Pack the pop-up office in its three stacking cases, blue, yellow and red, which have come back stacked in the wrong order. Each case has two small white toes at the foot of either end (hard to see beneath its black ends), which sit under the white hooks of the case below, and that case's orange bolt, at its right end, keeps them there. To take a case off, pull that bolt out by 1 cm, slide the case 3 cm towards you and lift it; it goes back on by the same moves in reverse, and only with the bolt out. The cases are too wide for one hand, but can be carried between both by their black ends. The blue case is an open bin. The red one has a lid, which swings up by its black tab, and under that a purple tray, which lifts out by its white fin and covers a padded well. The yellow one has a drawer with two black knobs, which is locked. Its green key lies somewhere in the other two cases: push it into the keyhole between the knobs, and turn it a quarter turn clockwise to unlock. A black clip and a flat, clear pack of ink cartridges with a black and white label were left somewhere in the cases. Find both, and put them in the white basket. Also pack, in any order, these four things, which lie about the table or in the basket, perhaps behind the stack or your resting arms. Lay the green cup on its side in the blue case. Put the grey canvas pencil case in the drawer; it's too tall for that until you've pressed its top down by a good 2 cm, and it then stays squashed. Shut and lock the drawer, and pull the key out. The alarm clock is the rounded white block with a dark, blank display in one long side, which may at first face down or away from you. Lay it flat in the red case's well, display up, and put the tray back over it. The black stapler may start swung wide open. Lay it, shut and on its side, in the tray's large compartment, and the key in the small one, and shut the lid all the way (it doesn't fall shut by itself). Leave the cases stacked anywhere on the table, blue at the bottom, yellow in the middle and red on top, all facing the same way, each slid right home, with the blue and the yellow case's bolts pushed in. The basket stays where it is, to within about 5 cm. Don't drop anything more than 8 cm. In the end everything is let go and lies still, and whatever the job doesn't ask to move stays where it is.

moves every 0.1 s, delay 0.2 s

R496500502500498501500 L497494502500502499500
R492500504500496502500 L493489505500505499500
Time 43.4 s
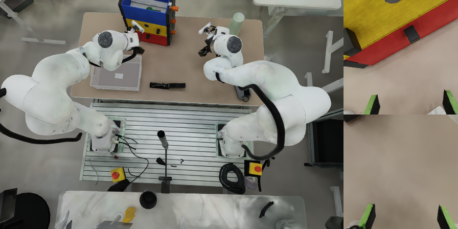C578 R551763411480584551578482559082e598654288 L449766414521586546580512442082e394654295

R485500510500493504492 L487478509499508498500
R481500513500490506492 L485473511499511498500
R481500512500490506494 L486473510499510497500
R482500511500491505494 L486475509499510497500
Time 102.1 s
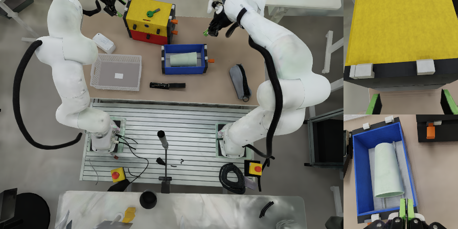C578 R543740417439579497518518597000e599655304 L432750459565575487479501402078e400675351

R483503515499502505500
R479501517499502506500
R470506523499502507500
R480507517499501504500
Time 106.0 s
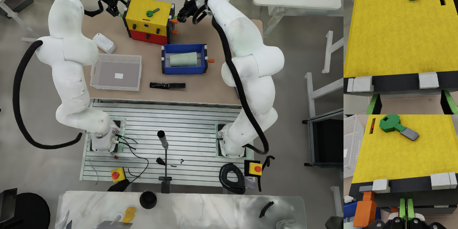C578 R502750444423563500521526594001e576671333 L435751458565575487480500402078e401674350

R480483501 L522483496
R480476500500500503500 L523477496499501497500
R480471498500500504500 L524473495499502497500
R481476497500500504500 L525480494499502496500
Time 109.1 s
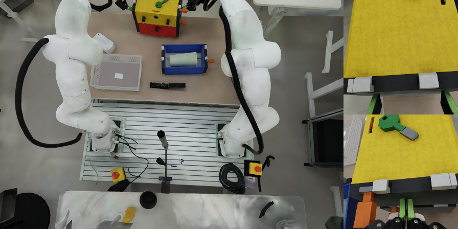C578 R516747458424564494514526596000e579680345 L448748466565576492487500401078e404678353

R490499499 L512500499
R490499499 L511500499
R491500500 L511501499
R493499500 L510499499
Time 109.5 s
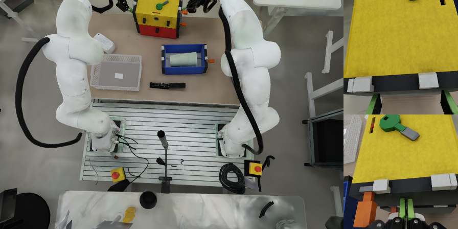C578 R516749457423564493513526596000e579680345 L448750466565576492487500401078e405678354

R495498500 L508498500
R498498499 L506498500
R500498499 L503497500
R500498499 L503498500
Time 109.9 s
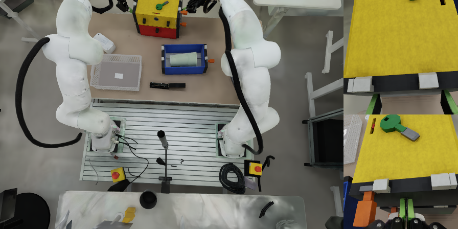C578 R516749457423563493513526596000e579680345 L448750466565575492487500401078e404678354

L502498500
L502500500
L502500500
L502500500
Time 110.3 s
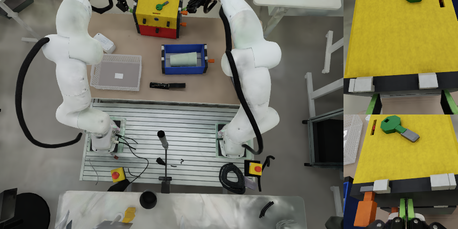C578 R516749457422562494513526596000e579680345 L448750466566575491487500401078e404679354

L502500500
L502500500
L502499500
L502500500
R500500500 L501500500
R500501500 L500501500
R500501499 L499502500
R500502499 L498502500
R500502499 L498502500
R501502500 L498501500
R499502500 L500501500
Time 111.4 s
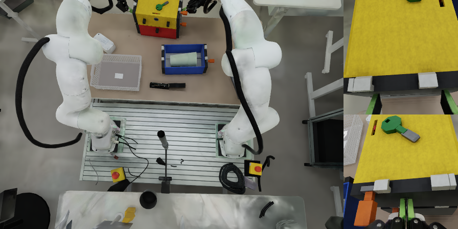C578 R516749457422562494513526596000e580680345 L448750466567574491486500401078e404679355

R497502501 L502501500
R494502501 L505500500
R492502501 L508500500
R491501501 L509499499
R490500501 L510498499
R490499497 L510498495
R490499493 L510497492
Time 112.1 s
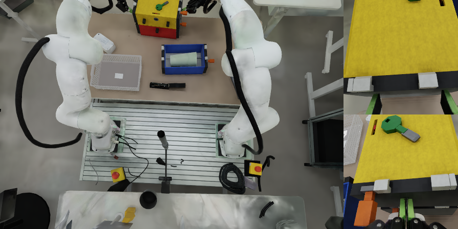C578 R515749457422562494513526596000e579679345 L448750466566575491486500401078e404678354

R490499488 L509497487
R490499485 L510497485
R490499485 L510497484
R491498485 L510497484
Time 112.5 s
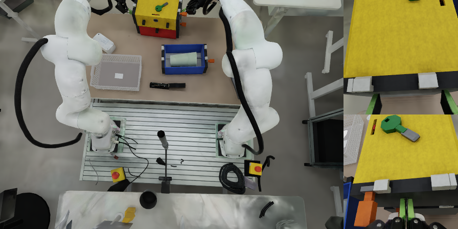C578 R515749454422563494513526596000e580677342 L447750463566575491487500401078e404676352

R490498488 L511497487
R489497491 L512496490
R488495496 L514494494
R486494498 L517493496
